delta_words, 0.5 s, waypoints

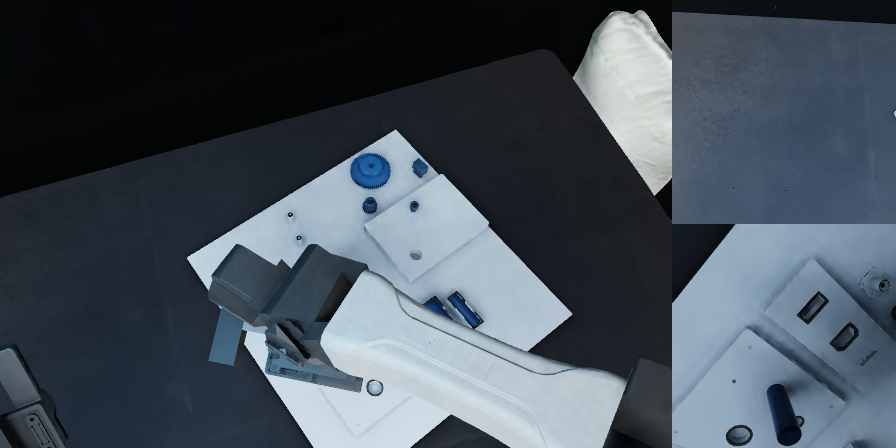R 36 656 174, 6 98 19, 19 -19 96, 42. L -293 547 79, -27 69 67, 92 -2 38, 74. Camera 755, 1 89 46, 100 -1 0

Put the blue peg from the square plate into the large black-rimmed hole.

R right 13 down 5 near 11 tipnear 2 cw 19 tipleft 14 close 1 L right 0
